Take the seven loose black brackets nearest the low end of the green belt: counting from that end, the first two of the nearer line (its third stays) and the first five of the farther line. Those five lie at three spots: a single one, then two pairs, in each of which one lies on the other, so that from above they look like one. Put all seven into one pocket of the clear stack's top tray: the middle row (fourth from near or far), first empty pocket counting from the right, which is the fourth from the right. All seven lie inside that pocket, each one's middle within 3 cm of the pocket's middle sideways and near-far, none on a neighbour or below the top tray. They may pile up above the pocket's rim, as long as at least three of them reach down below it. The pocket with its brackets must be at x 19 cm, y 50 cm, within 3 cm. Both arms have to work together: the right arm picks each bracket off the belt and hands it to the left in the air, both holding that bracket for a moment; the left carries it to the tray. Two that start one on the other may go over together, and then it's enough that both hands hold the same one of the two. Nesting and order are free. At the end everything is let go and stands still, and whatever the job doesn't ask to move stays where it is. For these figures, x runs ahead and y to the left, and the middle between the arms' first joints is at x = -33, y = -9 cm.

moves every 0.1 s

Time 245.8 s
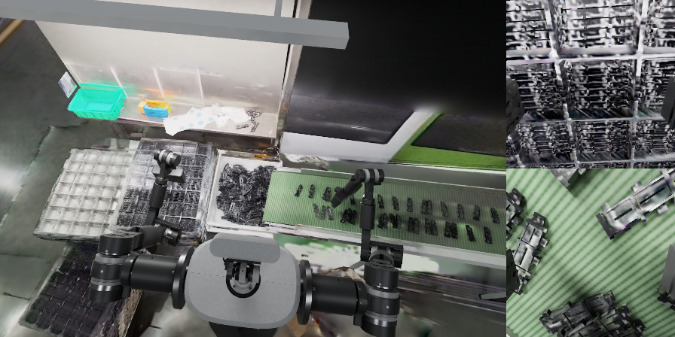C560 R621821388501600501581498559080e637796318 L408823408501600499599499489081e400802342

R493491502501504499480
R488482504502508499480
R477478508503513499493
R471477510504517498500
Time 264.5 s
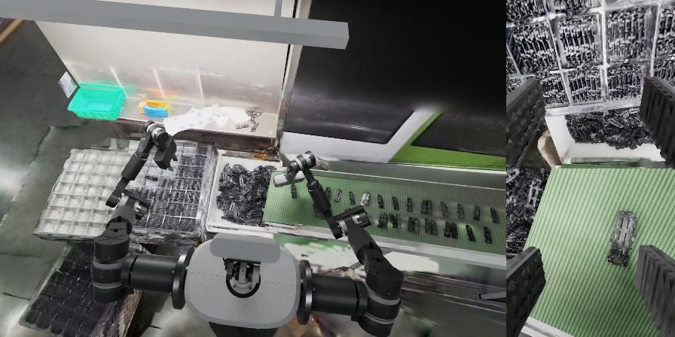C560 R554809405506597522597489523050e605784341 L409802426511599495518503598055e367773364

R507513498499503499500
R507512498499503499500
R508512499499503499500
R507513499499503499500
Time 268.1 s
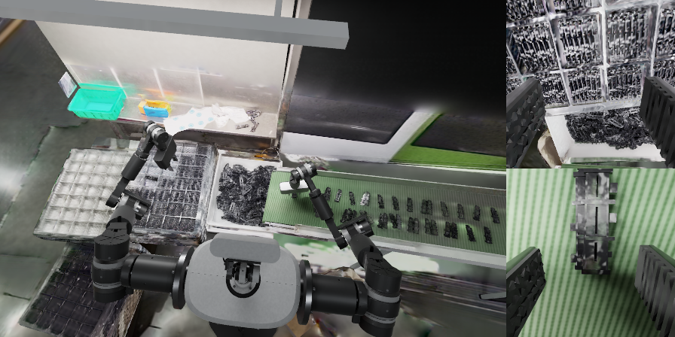C560 R566831403515597517598484507050e610791333 L409802426511599495518503598055e368773365

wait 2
L513495504500501498500e508497506
L549481513499502494500e529487521
L594459520499504489500e555472537
L628435518499508487500e576455546
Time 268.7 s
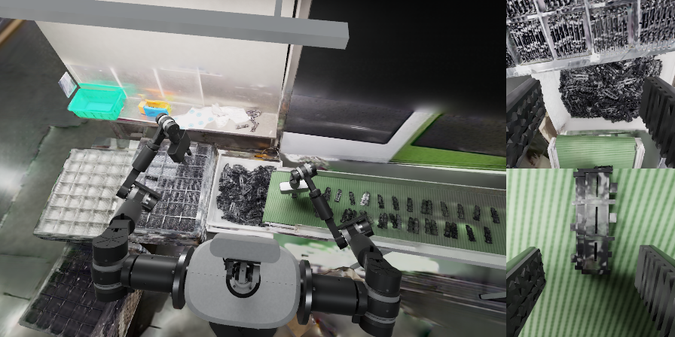C560 R566831403515597517598484507050e610791333 L436791431522597492522503597055e381765374

L645416507500510488500e590437544
L588445501501507494500e555459524
L583443489501508496500e554454516
L604428476500508496500e569437514
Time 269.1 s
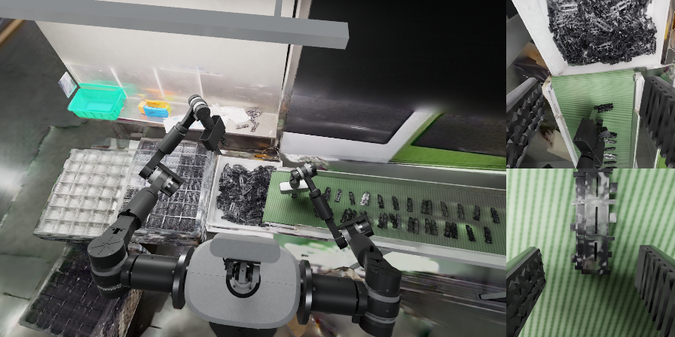C560 R566831403515597517598484507050e610791333 L480765429530594488533502595055e408745385

L599426470502509497500e568436507
L560453477501506499500e543457500
L524481489e517482499
L505495498
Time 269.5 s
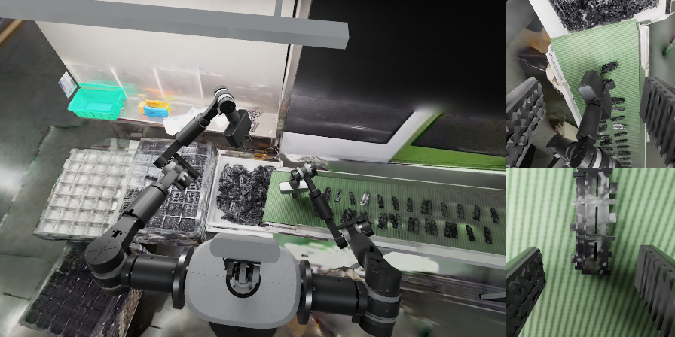C560 R566831403515597517598484507050e610792333 L502748421531594486540500592055e425729386

hold
hold
hold
R501505500500501500490
R501510500500501499490
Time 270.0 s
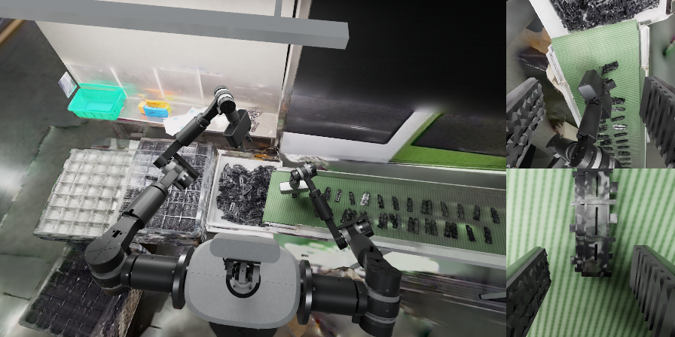C560 R566832404515597517598484506043e610792333 L502748421531594486540500592055e425729386

R502511500
R502511499
R502512499
R502512499
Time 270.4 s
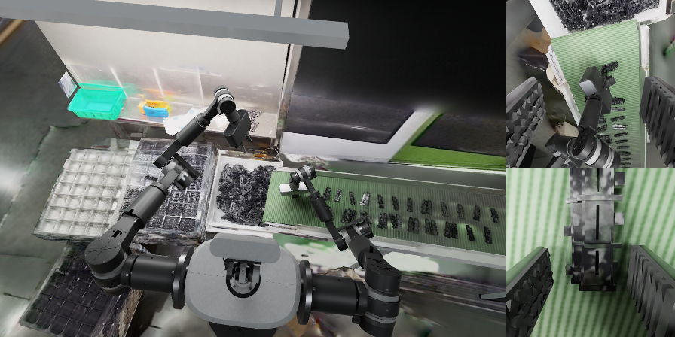C560 R567837404516597517598483506042e610793331 L502748421531594486540500592055e425729386

R502509499
R502506500
R501504500
R501503499
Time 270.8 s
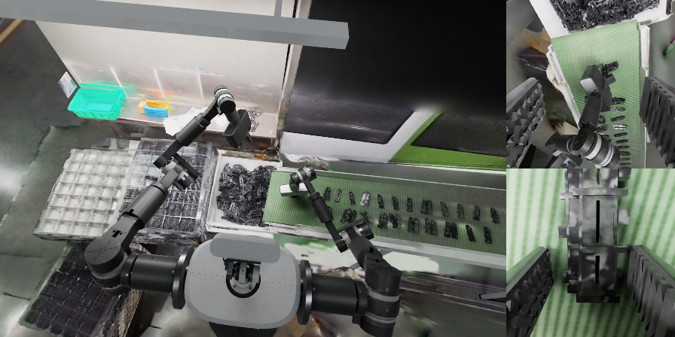C560 R567839404516597517598483506042e610794330 L502748421531594486540500592055e425729386

hold
R500501500
R500501500500500500460
R500500500500500500460
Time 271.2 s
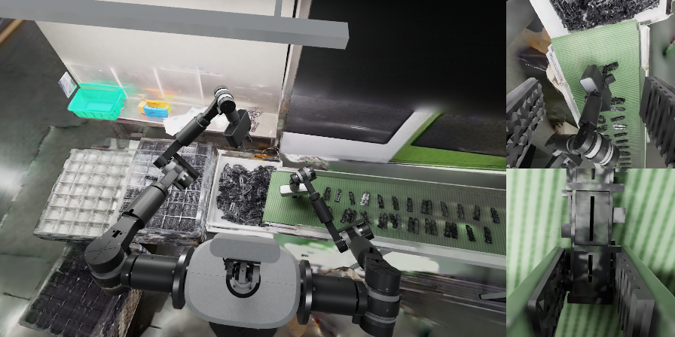C560 R568840404516597516598483506023e611794330 L502748421531594486540500592055e425729386

R500500500500500500477
R500500500500500500479
R500500500500500500479
R500500500500500500479
R498492501
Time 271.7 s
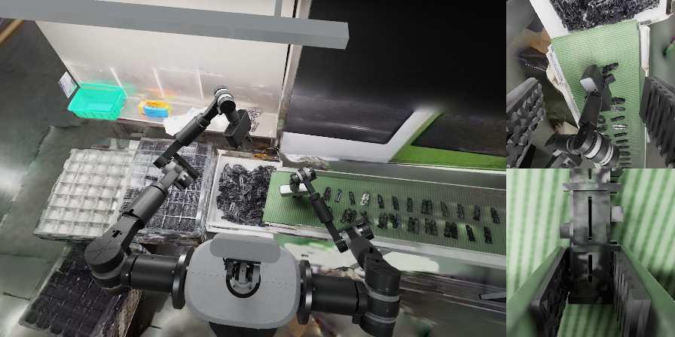C560 R568840403516597516598483506022e610794330 L502748421531594486540500592055e425729386

R495485501
R488472503500497501490
R482461504500493502490
R477455507502488503490
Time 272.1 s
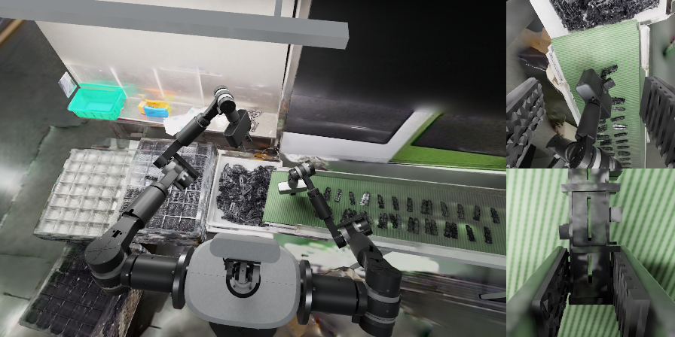C560 R564831403514598515598484510022e608791334 L502748421531594486540500592055e425729386

R474452508502485504490
R474451508502485504490
R473452508502484504490
R473452507502484504490
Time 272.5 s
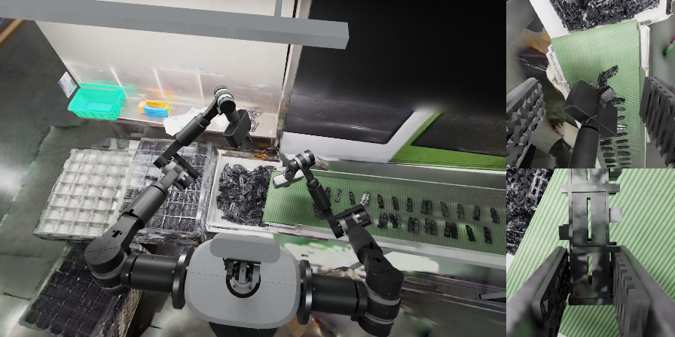C560 R551808406503598520593490536022e605781343 L502748421531594486540500592055e425729386

R474451507502485504490
R474451507502484504490
R473451507502484504490
R473451507502485504490
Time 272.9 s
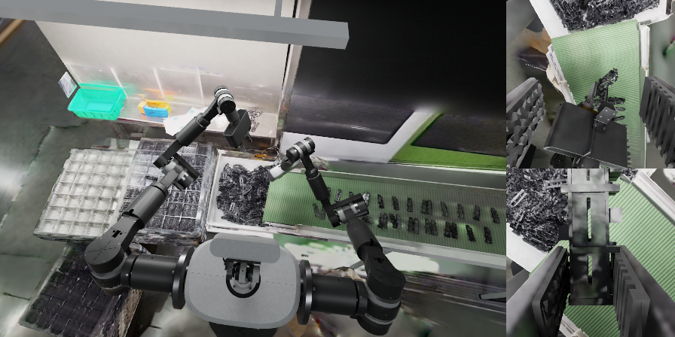C560 R540788408492597521581494558022e599770352 L502748421531594486540500592055e425729386

R474451507502485504490
R473451507501484504490
R473451507501484504490
R471452508502485505490
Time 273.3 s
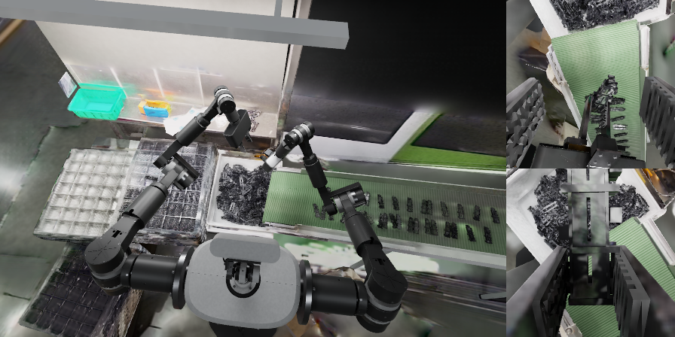C560 R528768411481596519565498576022e592756358 L502748421531594486540500592055e425729386

R469454509502485505490
R468459510501484504490
R467463512501484504490
R474473510501488503490
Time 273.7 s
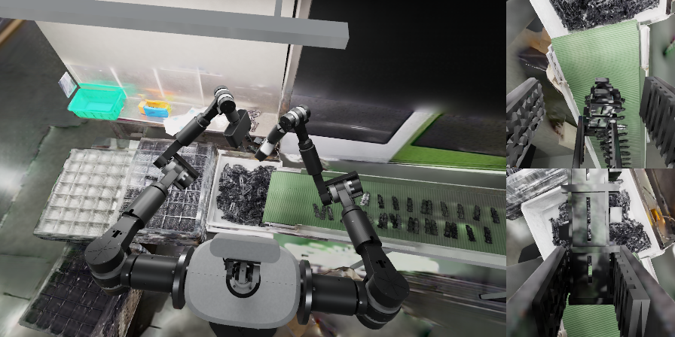C560 R515753416471595515545500589022e585742362 L502748421531594486540500592055e425729386

R481482506501492502490e495474505
R490490503501496501490e501484503
R500497502
hold
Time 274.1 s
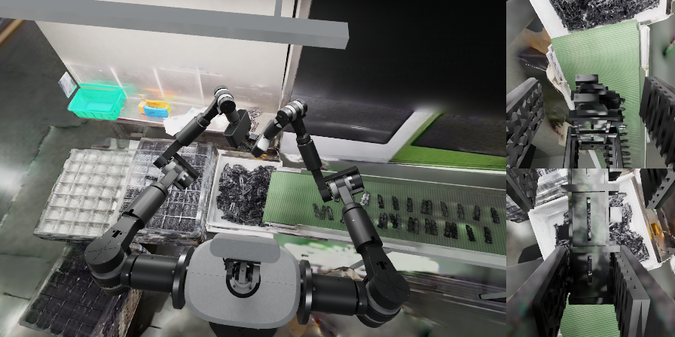C560 R511749417469594514540500592022e584736364 L502748421531594486540500592055e425729386

hold
hold
L499499500500500500483
L497497501500500500483
L498498501500500500460
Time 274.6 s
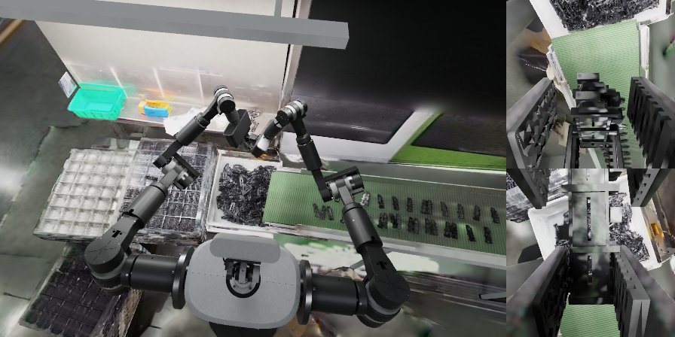C560 R511749417469594514540500592022e584736364 L502748421531594486540500592032e425729386

L499499500500500500460
L500500500500500500477
L500500500500500500479
L500500500500500500479
L499500500500500500479
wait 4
R499500500500500500525
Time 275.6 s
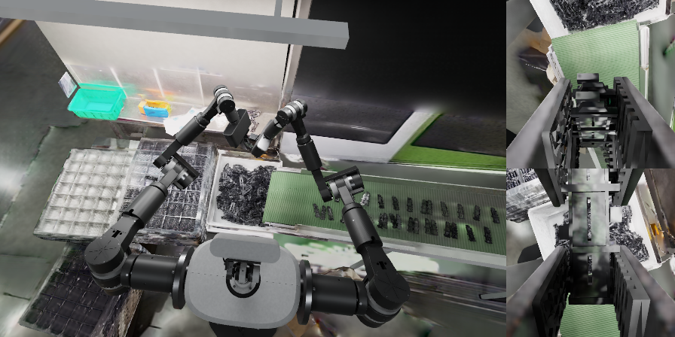C560 R511749417469594514540499592022e584736364 L502748421531594486540500592023e425729386

R500500500500500500525
R500500500500500500516
hold
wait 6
L494507504500499499490e494507500
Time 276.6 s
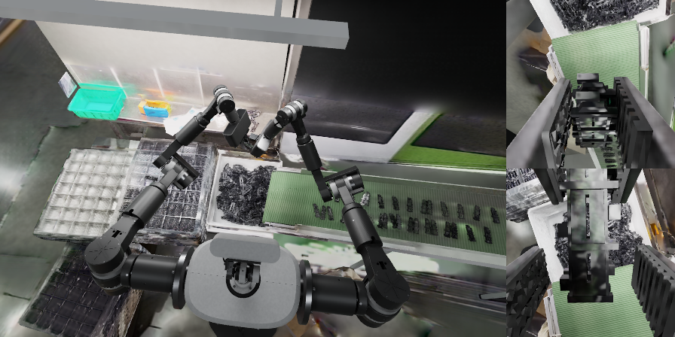C560 R511749417469594514540499592046e584736364 L501748421531594486539500592023e423731386

L474526517499497498490e478524500
L445553530498493497490e457546498
L417577536498489497490e437566490
L390598533499486499490e421576477
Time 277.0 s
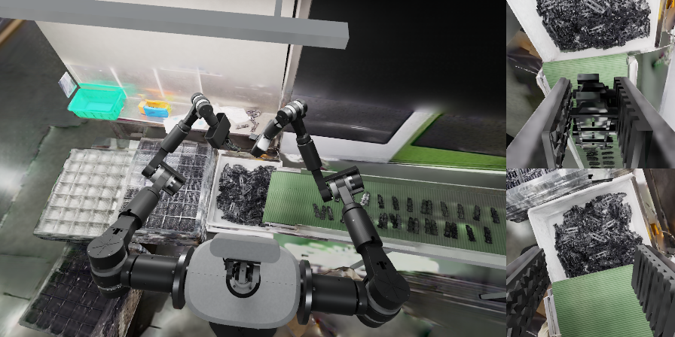C560 R511749417469594514540499592046e584736364 L475772434537592490529499596023e405749383

L366610521500485503490e410578461
L414568506499491504490e446544473
L407565495499491506490e444537465
L366580487503490511490e421544443
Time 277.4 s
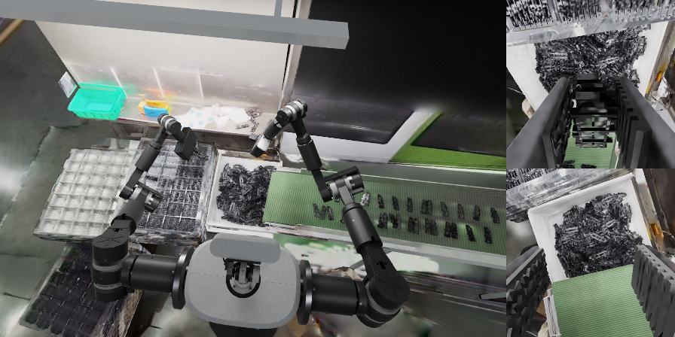C560 R511749417469594514540499592046e584736364 L430805438532595498514498599022e377771369

L405556485501493509490e446528459
L410544476501495510490e450519457
L383545468504496515490e437516443
L379539461502496517490e437508440
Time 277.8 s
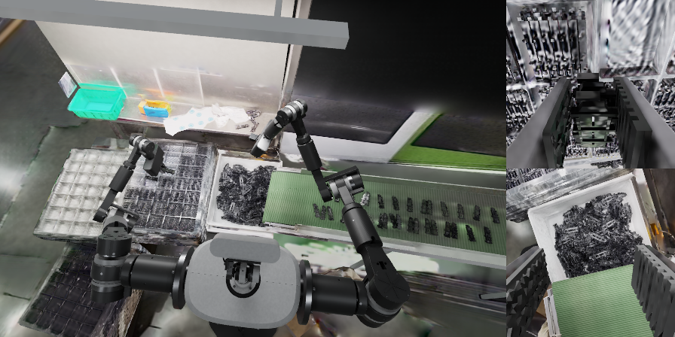C560 R511749417469594514540499592046e584736364 L385825428514599504508495600022e352780349

L409522467501499514490e454499455
L446511478500500509490e473497473
L479504490500500504490e489498489
L496501498
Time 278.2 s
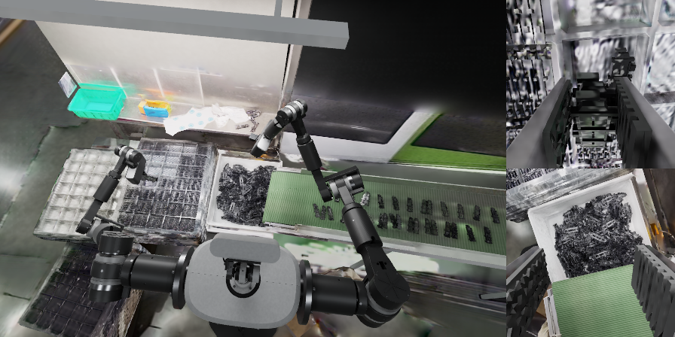C560 R511749417469594514540499592046e584736364 L365828421502600505508495600022e341779338

hold
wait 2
R505504502499502500500e502503500
R517516506498508500500e510514499
R535532511497517499500e521527497
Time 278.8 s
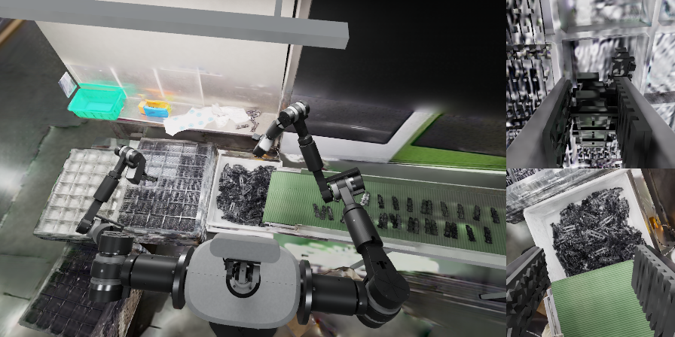C560 R516753419471594516548501587046e587740363 L365828421502600505508495600022e341780338

R553548514495524498500e530540493
R567562512494529498500e538550487
R578573505493534497500e544558480
R588580497494537495500e548561472
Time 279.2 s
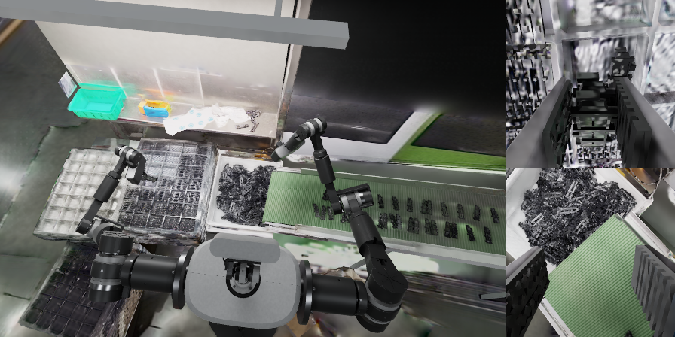C560 R546779423483597519583504555046e603760356 L365828421502600505508495600022e341780338

R592582486495538493500e550560464
R593580475495537492500e549557457
R590573467497535491500e547550453
R583563461498532490500e544542451
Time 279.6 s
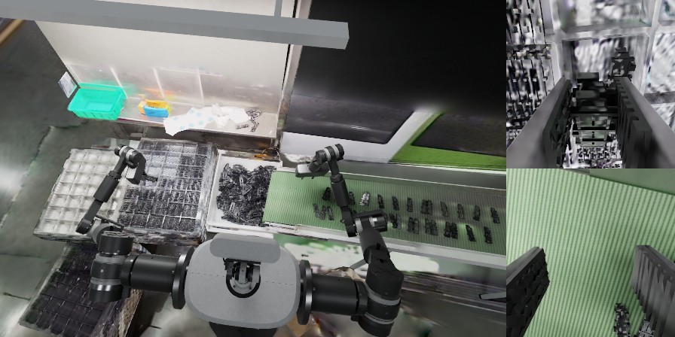C560 R584809413505598519600495502046e622782340 L365828421502600505508495600022e341780338

R573552459499527491500e539533453
R560540463500522492500e533525459
R544528470500516493500e524517468
R525516481501508496500e514509480
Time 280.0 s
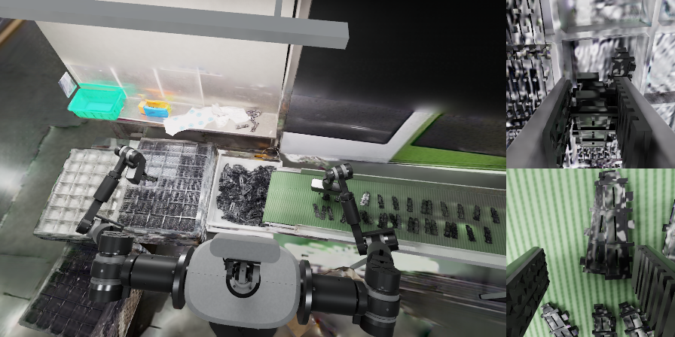C560 R606824399520597516595485472046e634792325 L365828421502600505508495600022e341780338

R510507492500502498500e506504491
R503502498
hold
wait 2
R501505500500501500506 L500503500
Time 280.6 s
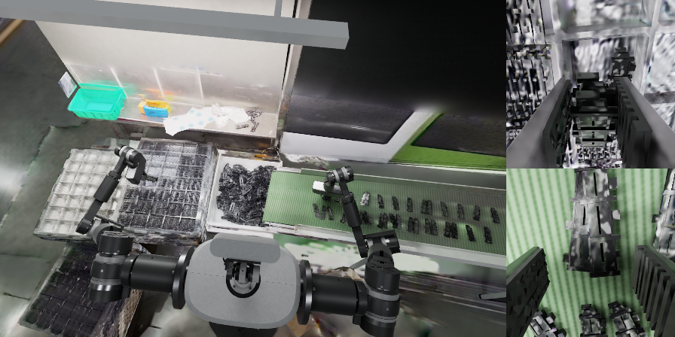C560 R607825398522596515594483471048e635793323 L365829421502600505508495600023e341780337

R502509500500501500506 L500506500500499500490
R502510499 L499508500
R502510499 L500508500
R502511499 L500508500
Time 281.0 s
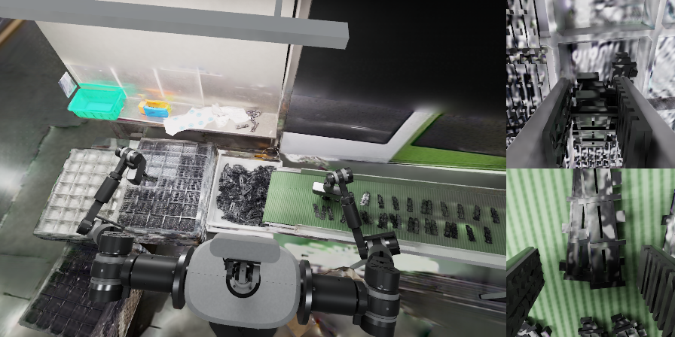C560 R608829398522596515594484471052e635794321 L365831421502600506507494600023e341780337

R502511499e507499496 L500508500
R502508499e508498498 L500507499
R503505500 L500507499
R501504500 L500508500
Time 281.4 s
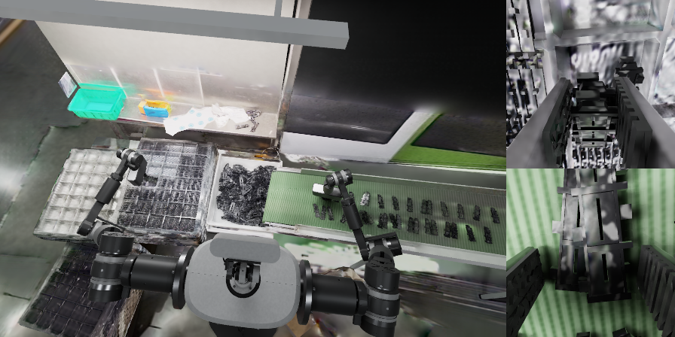C560 R609832398522596515594483471052e637794320 L365834421502600506507494600023e341781336

R500503500 L501508500
R500502500 L501506499
L500504499
R500501500500500501460 L499502500499500500514
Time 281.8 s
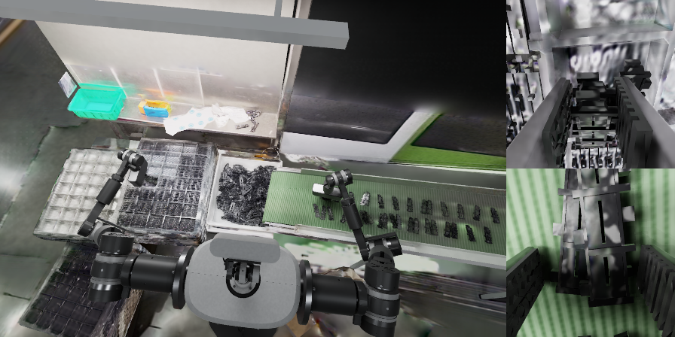C560 R609833398521596515594484471044e637794320 L365837421502600505507495600025e342782336

R500501500500500501460e505497500 L500501500499500500508
R501500500500500500465e505497501
R501500500500500499479
R499500500500500500479
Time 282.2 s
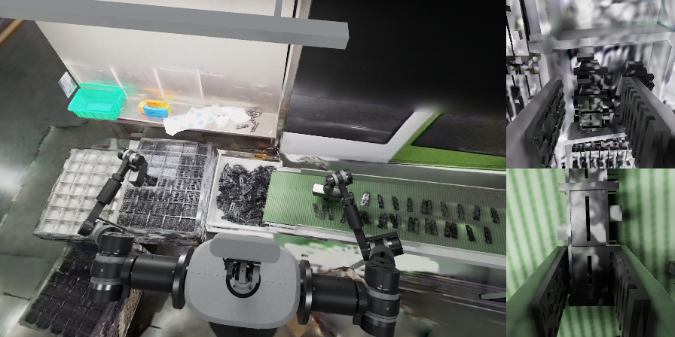C560 R609833398522596515594484470022e638794320 L365837421502600505507495600032e342782336

R500500500500499501479
hold
R496493500 L503493500
R491486501 L506485500
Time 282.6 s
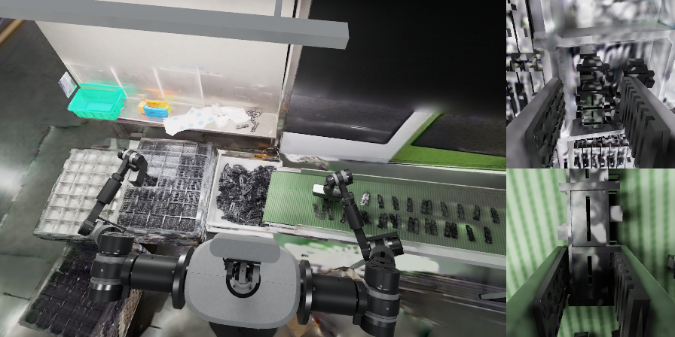C560 R608832397521597514594484471022e637793321 L365835420502600504507496600032e342782337

R478479503500497500490 L517476502
R467472505501493501490 L528470503500501498500
R457469507502488503490 L538468504500503497524
R453469508501485503490 L542468505500504497524
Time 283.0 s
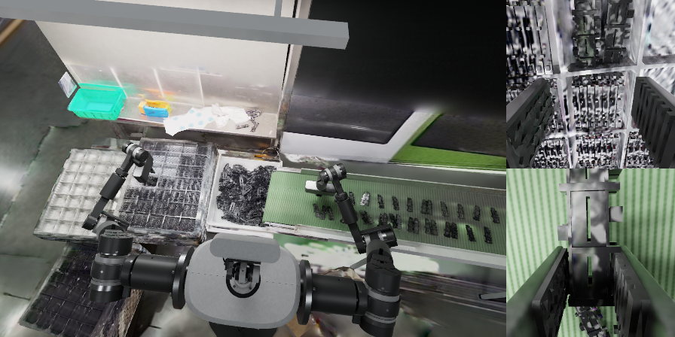C560 R597823398518597517597485479022e632791327 L376825421504600503508497600046e345780342

R451469507501484503490e484483526 L544468505500505496510
R451469507502483503490e484482525 L544468505499504496500
R453469508502483502490 L544467505499504496500
R452470507501484502490 L545467505500504496500
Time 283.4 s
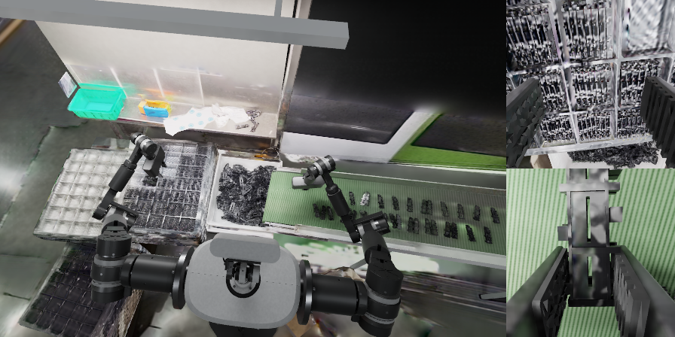C560 R574808402509597522599489507022e623783339 L396810422510599500515498599056e355777354

R451470506501484503490 L545468504500504496500
R451469506501484503490 L545467504499504496500
R451469507501484503490 L544467504499504497500
R451469507501484503490 L544467504500504497500
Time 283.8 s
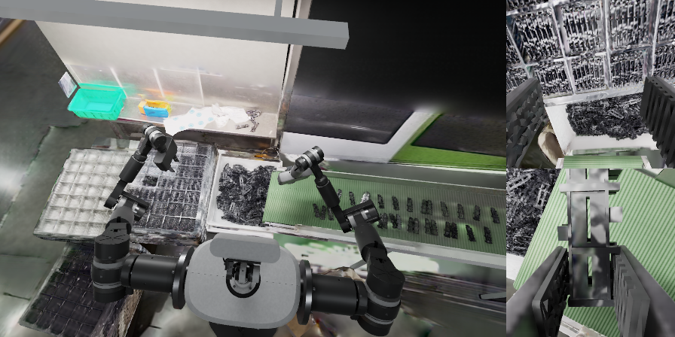C560 R554796404499597524595493530022e611776347 L415797423515599498520499598056e366773364

R451469506501484503490 L545467504500504496500
R451469505502484503490 L545467504499504496500
R451469505502484503490 L545467504499504496500
R451469505501484502490 L545467503499504496500
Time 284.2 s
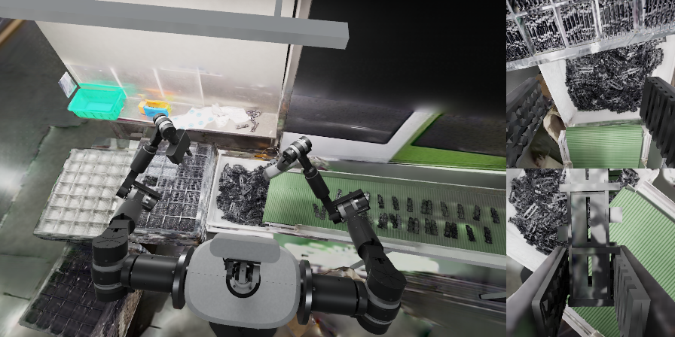C560 R533784407490597524585496552022e599766354 L433784424520598495526500597056e380766373

R451469505501484502490 L544468503499504496500
R451469505501484503490 L545467503500504496500
R452469505501484503490 L545467502499504497500
R452469505501484503490e474463511 L544467502499504497500
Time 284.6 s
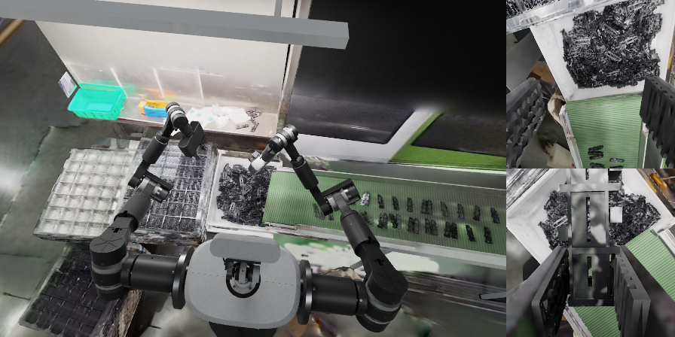C560 R513772409480596521570498572022e586754358 L451771424525597491531500595056e393757380

R452468506501484503490e474459510 L544466500499504496500
R455467509501485502490 L544466497499504496500
R456468509501485502490 L542468493499504496500
R458469510501484502490 L539470490499504497500e534482504
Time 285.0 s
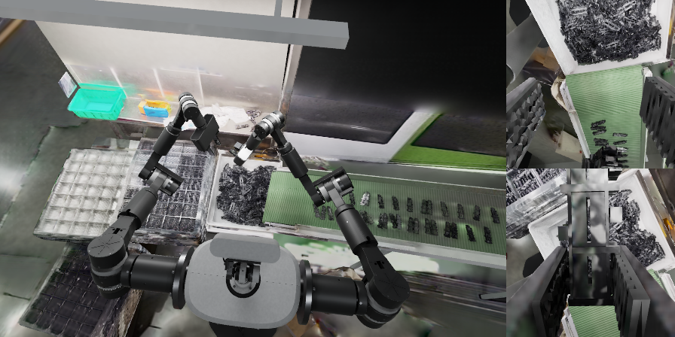C560 R494759414473595517550499586022e575738361 L469758422529595488537501593056e406748384

R469476508500488502490e482460502 L529477491500503498500e527487502
R479482506500492502490e491467501 L522483493500502497500
R492490505501496500490 L510492496
R499496501 L503498499
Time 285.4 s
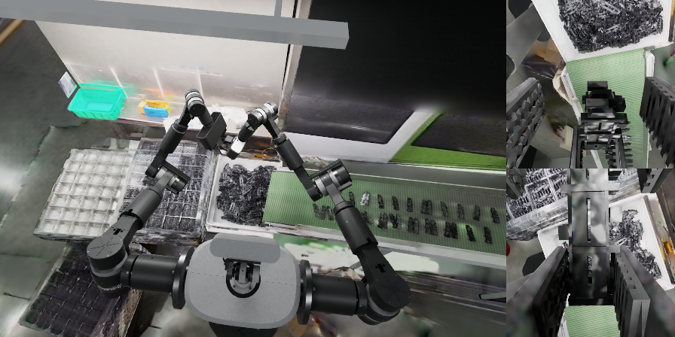C560 R486753416469594514541500591022e570726361 L476752420531594487539500592056e413744385

hold
hold
hold
L501500500500500500483
L501499501500500500483
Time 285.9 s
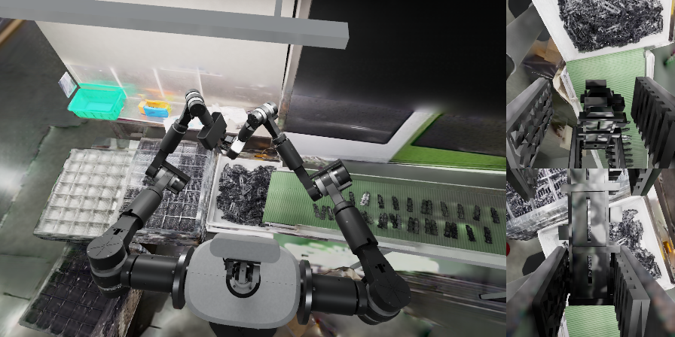C560 R486753416469594514541500591022e570726361 L476752420531594487539500592043e413744385

L502499501500500500493
L502499501
L501500501
L501500501500500500461
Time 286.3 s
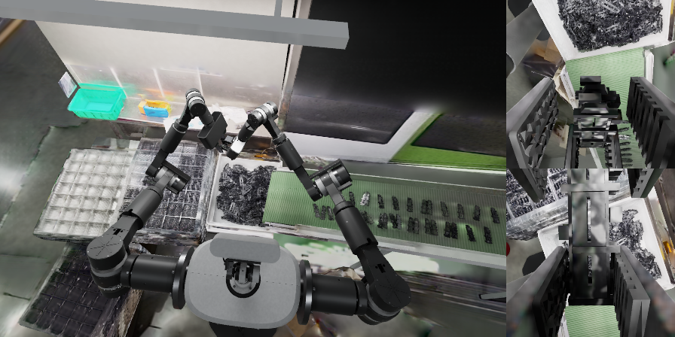C560 R486753416469594514541500591022e570726361 L477752420531594487539500592032e414744385

L501500500500500500461
L500500500500500500478
L500500500500501500479
L500500500500500500479
